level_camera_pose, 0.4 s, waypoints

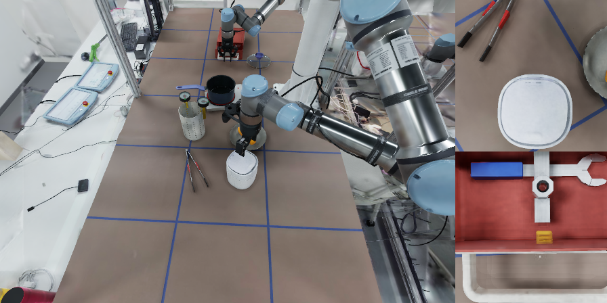R -3 976 1467, 0 100 0, 100 0 -9, 40. L 77 756 547, 0 100 0, 56 0 83, 87. Camera 1017, 0 82 57, 100 0 0
R499744617500600500600500491040 L519689387500600500556500583087

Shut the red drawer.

R501744638500600500600500491040
